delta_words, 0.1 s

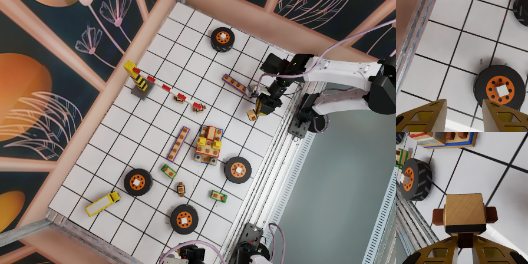R 247 837 240, -44 67 -59, -9 63 77, 13. L -61 741 -260, -56 83 9, 17 0 99, 27. Camera 924, 0 98 18, 100 0 0

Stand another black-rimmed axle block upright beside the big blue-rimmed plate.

R left 20 up 7 away 5 tipnear 9 cw 17 tipright 18 close 13 L right 0 tipaway 0 open 1
